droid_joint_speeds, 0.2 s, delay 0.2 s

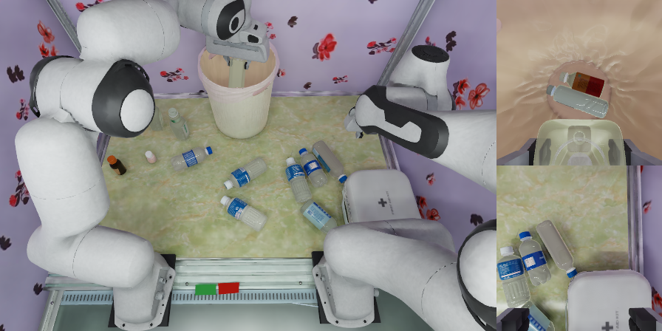R joints 3 -34 -18 -161 -13 128 43, 333 -388 277, 1 0 -100, -3 -100 0, 75. L joints -13 27 -16 -88 8 113 31, 614 7 296, -1 1 -100, -28 -96 -1, 43. Camera -127 -27 938, 48 1 -87, -1 -100 -2

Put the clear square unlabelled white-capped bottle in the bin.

[0.00, 0.00, 0.00, 0.00, 0.00, 0.00, 0.00, 0.00, -0.02, 0.10, 0.03, -0.09, 0.03, 0.19, -0.02, 0.46]
